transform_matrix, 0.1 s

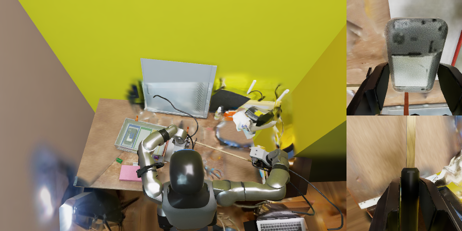R 160 -373 111, 10 23 -97, 90 -44 -1, 18. L 282 11 85, 7 -2 -100, 33 94 0, 54. Camera -143 41 1156, 50 1 -87, -3 -100 -2
right matrix: 0.427 0.899 0.099 0.160 0.870 -0.438 0.226 -0.373 0.247 -0.011 -0.969 0.111; gripper: 0.018
left matrix: -0.942 0.329 0.068 0.282 0.328 0.944 -0.021 0.011 -0.071 0.002 -0.997 0.085; gripper: 0.054

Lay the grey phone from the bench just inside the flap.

right matrix: 0.426 0.899 0.098 0.160 0.870 -0.437 0.228 -0.373 0.248 -0.012 -0.969 0.111; gripper: 0.000
left matrix: -0.943 0.324 0.076 0.288 0.323 0.946 -0.023 0.014 -0.079 0.003 -0.997 0.080; gripper: 0.013
